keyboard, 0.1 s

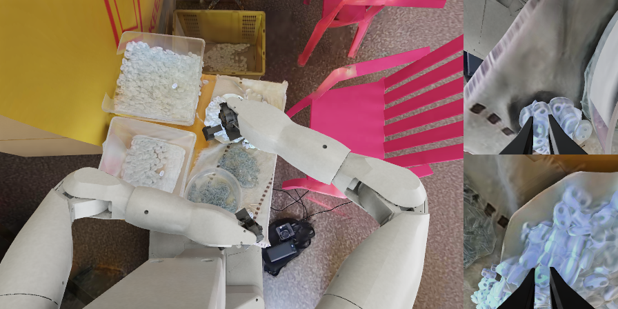R 8 916 245, 0 100 -1, -37 1 93, 13. L 40 942 -80, -3 100 6, -53 -6 84, 13. Camera 959, 0 99 17, 100 0 0

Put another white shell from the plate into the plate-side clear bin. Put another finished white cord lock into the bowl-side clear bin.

R> a1 r5 x13 L> a1 r9 x13
